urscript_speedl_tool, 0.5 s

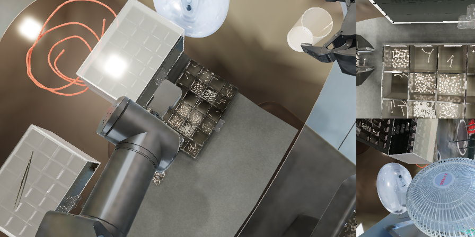R 252 742 314, -74 56 37, 42 -4 91, 105. L -79 963 90, -1 100 0, 84 1 -55, 20. Camera 976, 0 99 16, 100 0 0

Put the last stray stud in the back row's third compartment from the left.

speedl(in_tool([0.000, 0.000, 0.000, 0.00, 0.00, 0.00]), a=5) # right
rq_move(0) # right
speedl(in_tool([0.002, 0.001, 0.001, 0.00, 0.00, 0.00]), a=5) # left
rq_move(255) # left
